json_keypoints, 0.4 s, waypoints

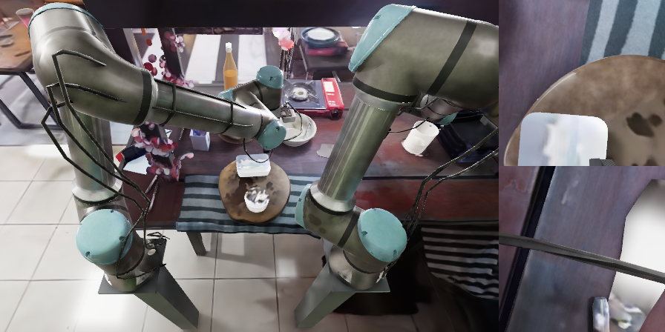R 492 -498 153, 0 0 -100, 95 30 0, 66. L 391 -80 185, 1 -1 -100, -99 -14 0, 1. Camera -265 -13 901, 63 0 -78, -1 -100 0
{"right": {"points": [492.1, -498.4, 272.6, 451.5, -511.5, 152.5, 533.5, -485.4, 152.8]}, "left": {"points": [389.9, -78.6, 305.1, 380.4, -81.5, 185.1, 400.9, -78.5, 185.2]}}

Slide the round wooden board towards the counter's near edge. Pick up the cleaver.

{"right": {"points": [492.5, -498.7, 271.6, 452.1, -511.3, 151.5, 533.7, -485.3, 151.8]}, "left": {"points": [416.8, -113.1, 280.0, 406.2, -113.5, 160.0, 426.4, -111.8, 159.9]}}
